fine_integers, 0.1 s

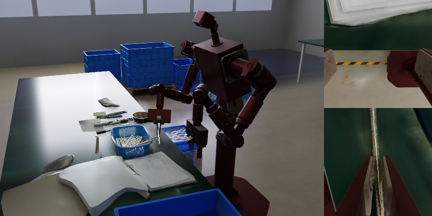R 367 -54 25, 24 52 -82, 94 -35 5, 7. L 342 412 118, 1 -3 -100, 1 -100 3, 74. Camera 969 1680 853, -32 -88 -34, -94 34 0
36653,-5390,2512,-22359,-15768,-7453,688,34207,41183,11847,31151,177,181,7382

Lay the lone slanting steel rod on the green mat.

36663,-5511,2249,-22349,-15744,-7480,0,34200,41176,11836,31149,176,182,7382
